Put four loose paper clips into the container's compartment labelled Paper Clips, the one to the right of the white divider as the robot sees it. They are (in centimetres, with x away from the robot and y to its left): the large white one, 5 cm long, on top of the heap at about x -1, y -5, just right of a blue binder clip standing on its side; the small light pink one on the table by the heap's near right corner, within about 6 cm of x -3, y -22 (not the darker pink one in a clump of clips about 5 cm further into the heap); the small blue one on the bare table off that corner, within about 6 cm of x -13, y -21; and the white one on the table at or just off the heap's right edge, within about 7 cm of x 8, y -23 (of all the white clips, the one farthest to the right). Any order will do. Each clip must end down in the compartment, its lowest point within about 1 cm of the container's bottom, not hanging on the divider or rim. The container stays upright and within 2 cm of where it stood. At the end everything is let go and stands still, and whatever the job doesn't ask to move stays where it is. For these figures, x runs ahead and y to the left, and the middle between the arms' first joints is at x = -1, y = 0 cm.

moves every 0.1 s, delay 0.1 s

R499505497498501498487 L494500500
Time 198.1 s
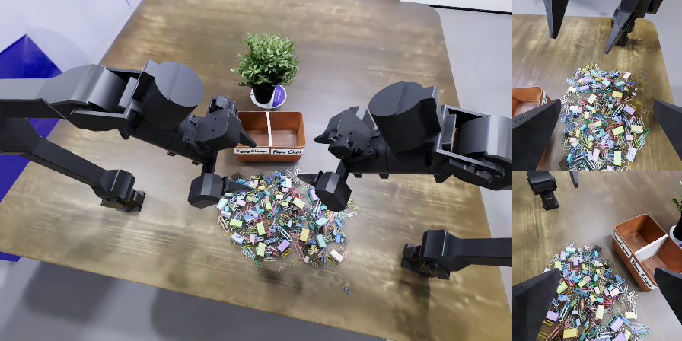C563 R523601309434566534545499589086 L496597301577563493489503401086

R499510494495502495487 L487500501
R497522487490504489484 L472500503
R495532481485506484490 L461500503
R493543475482508479482 L460500503
R493548474481510477493 L463500503
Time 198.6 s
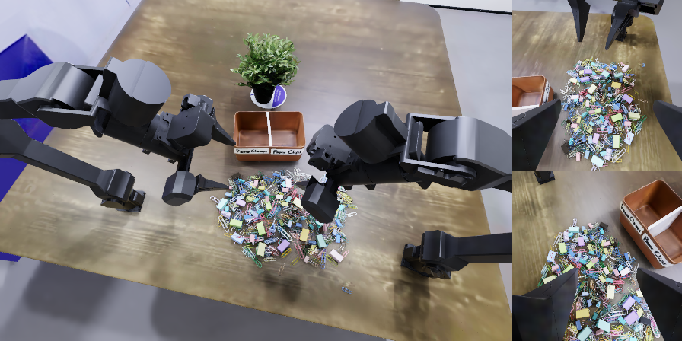C563 R522612303449582527551503586053 L484597302577563493489503401086

R493554472481511476480 L474499503
R493557473482511475493 L483499502
R494559474484510477481 L493500501
R495559477487510479493 L497500500
R497552484491507485494
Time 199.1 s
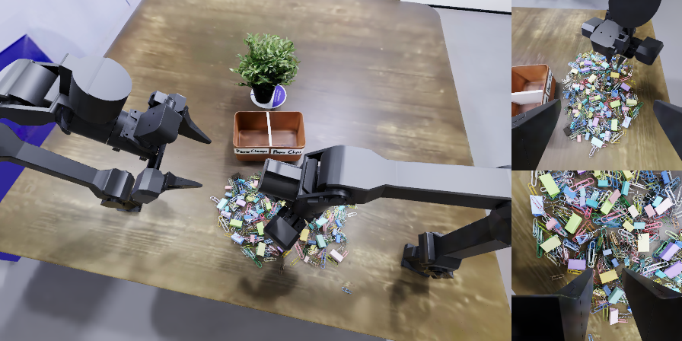C563 R519642289494600504568501573013 L474596303577563493489502401086

R497543489495504490507
R499528495497502496500
R500518497
R500508500
R500503501
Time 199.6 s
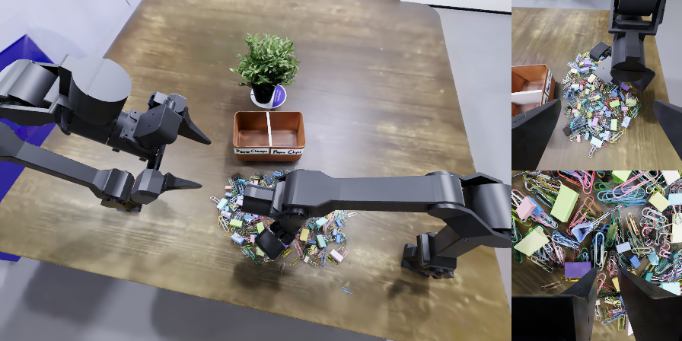C563 R519656286503600500572498570019 L474596303577563493489502401086

hold
hold
R497508499
R494516498500501499500
R495520498
R497519499
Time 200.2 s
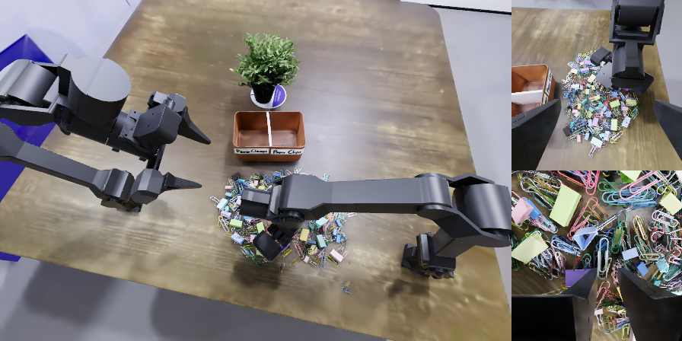C563 R518660285504600499572498570019 L474596303577563493489502401086

R499515500
R499510500
R500504500500500500494
R501501500500500500494
R500500500500500500491
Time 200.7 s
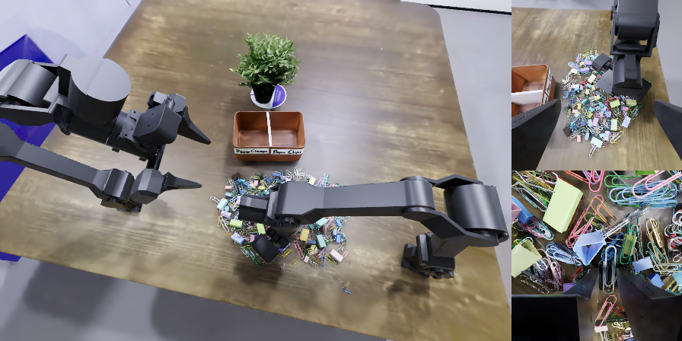C563 R518665285504600499572498569013 L474596303577563493489502401086

R500501500500500500494
R500500500500500500495
R500501500500500500495
R500501500500500500495
R500500500500500500495
R500500500500500500504
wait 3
R500492500
R500483501
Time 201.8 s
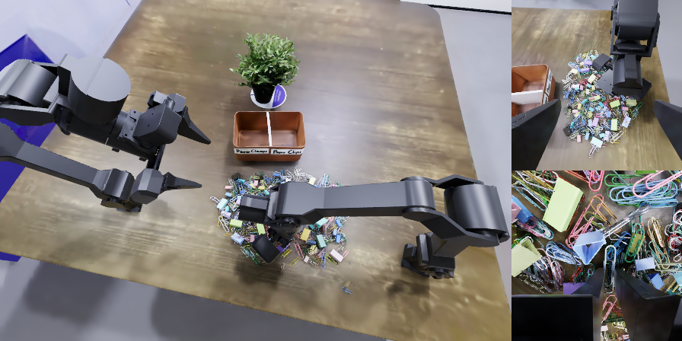C563 R517665285504600499572498569007 L474596303577563493489502401086

R499469511500497501500
R501461521500494500500
R504463543500487500500
R506468558500482500500
R506476568500477500500
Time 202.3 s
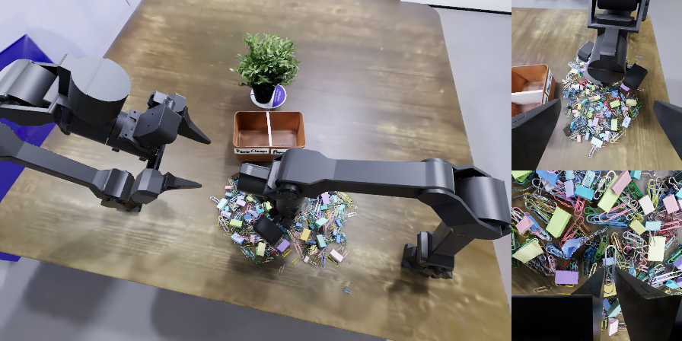C563 R518650297504600499563499577007 L474596303577563493489502401086

R506480569500475500500
R507483571501474501500
R507482572502473502500
R506484572506475504500
R506487572509477507500
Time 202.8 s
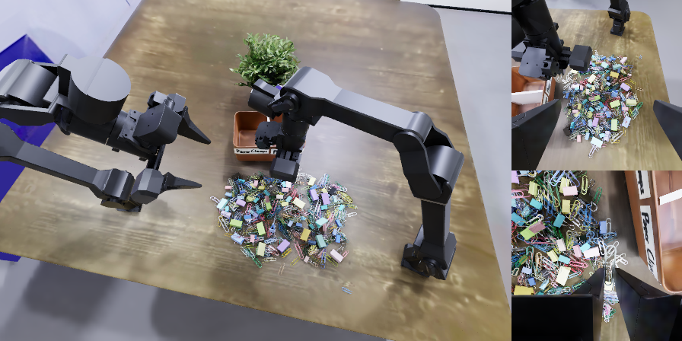C563 R521640335500600499520501598007 L474596303577563493489502401086

R505500565509482506500
R505511557508486504500
R503529541504493501500
R503539532501498499500
R502540517497500498500
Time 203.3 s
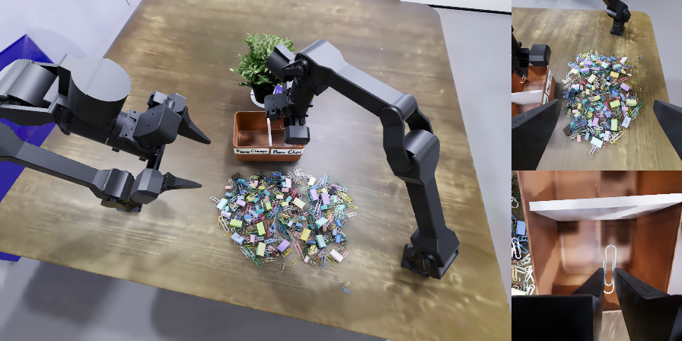C563 R523650360493599507501493600007 L474596303577563493489502401086

R501536509496500497500
R500524503497499498500
R500516501498500498500
R500506500500500499514
R500501500500500500512
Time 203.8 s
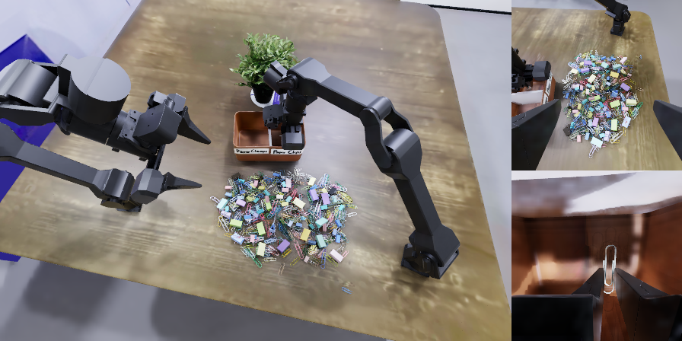C563 R524661362497600503500497600009 L474596303577563493489502401086

R501500500500500500508
hold
hold
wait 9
R500492500501500501500
R500483499502500502500
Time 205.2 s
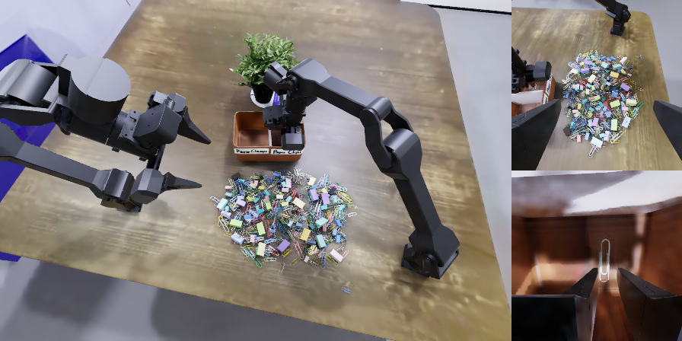C563 R524661362497600503500497600017 L474596303577563493489502401086

R503465494503500502500
R507452489503500502500
R514456478500498500500
R521467469496497497500
R531487455493496494500
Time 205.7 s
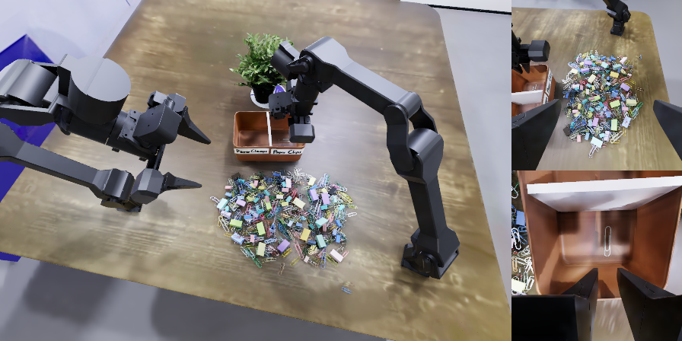C563 R529641355495600505499495600017 L474596303577563493489502401086

R536499445492494492500
R539512440494491494500
R539518441497490498500
R539521441499490500500
R540521441500490500500
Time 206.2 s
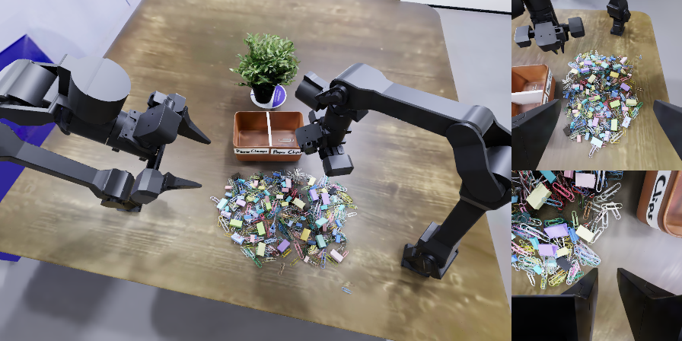C563 R546644329503600496486504599017 L474596303577563493489502401086

R538522441500491500500
R537525443500491500500
R531528455500494500500
R524530464500496500500
R513523481
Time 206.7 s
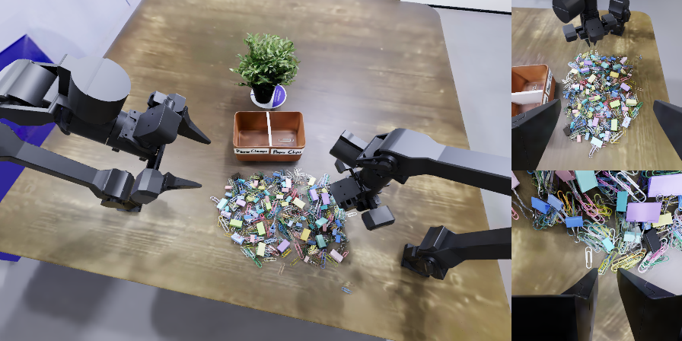C563 R564655302503600497473504596017 L474596303577563493489502401086

R506518491
R501508498
R501503499
hold
hold
